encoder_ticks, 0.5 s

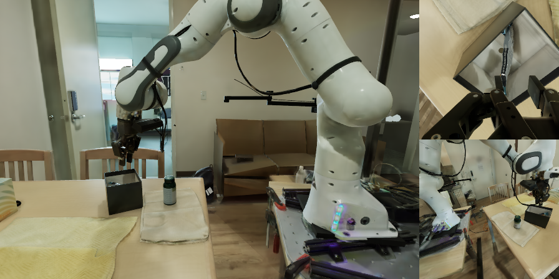R joints -3 34 -9 -101 8 144 -5, 690 -132 174, 15 -3 -99, 16 99 -1, 35. Camera 256 616 443, 15 -96 -22, -99 -15 1
2014,2432,1950,897,2135,3681,1991,35

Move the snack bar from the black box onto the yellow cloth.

2011,2459,1954,930,2143,3685,1999,36
